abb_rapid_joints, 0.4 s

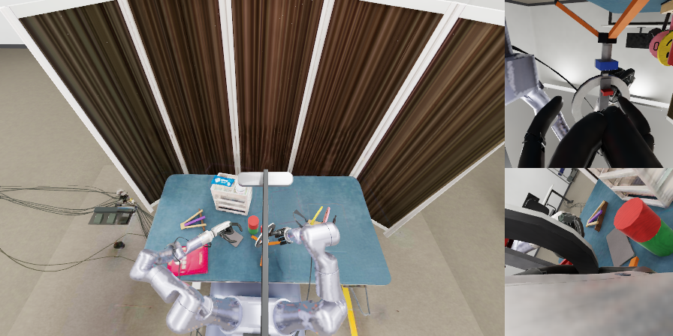R joints 125 -56 -35 -114 161 2 284, 352 -60 206, 26 91 -31, 46 -40 -79, 17, tips -12 98 109, -31 111 139, -31 74 86, -43 74 67, -58 71 57. L joints -36 -80 -12 -75 119 49 286, 352 108 169, -39 -92 -3, 92 -39 -1, 58, tips 24 88 128, 45 132 145, 34 77 77, 47 83 63, 62 81 51. Camera -63 18 1289, 62 2 -79, 3 -100 0
T_ROB_R: MoveAbsJ [124.9,-55.9,-34.5,-113.7,160.7,1.8,284.4], vmax, fine, tool0;
T_ROB_R: g_MoveTo 17.4;
T_ROB_R: Set_thumb [-12.2,98.4,109.1];
T_ROB_R: Set_index [-31.0,110.5,139.3];
T_ROB_R: Set_middle [-31.1,74.1,86.0];
T_ROB_R: Set_ring [-42.6,74.4,67.1];
T_ROB_R: Set_little [-58.5,71.3,57.2];
T_ROB_L: MoveAbsJ [-35.5,-79.8,-12.4,-74.8,119.2,48.7,285.5], vmax, fine, tool0;
T_ROB_L: g_MoveTo 58.0;
T_ROB_L: Set_thumb [23.9,87.8,127.8];
T_ROB_L: Set_index [44.7,132.4,145.1];
T_ROB_L: Set_middle [33.7,76.9,77.0];
T_ROB_L: Set_ring [46.7,83.4,62.7];
T_ROB_L: Set_little [61.5,80.9,51.3];

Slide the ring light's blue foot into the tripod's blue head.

T_ROB_R: MoveAbsJ [139.6,-59.2,-43.5,-122.0,173.0,0.1,297.3], vmax, fine, tool0;
T_ROB_R: g_MoveTo 0.0;
T_ROB_R: Set_thumb [-12.2,98.3,109.3];
T_ROB_R: Set_index [-31.0,110.0,139.1];
T_ROB_L: MoveAbsJ [-35.6,-79.7,-12.7,-74.8,119.1,49.4,285.1], vmax, fine, tool0;
T_ROB_L: g_MoveTo 64.2;
T_ROB_L: Set_thumb [23.6,88.5,127.0];
T_ROB_L: Set_index [44.7,132.3,145.1];
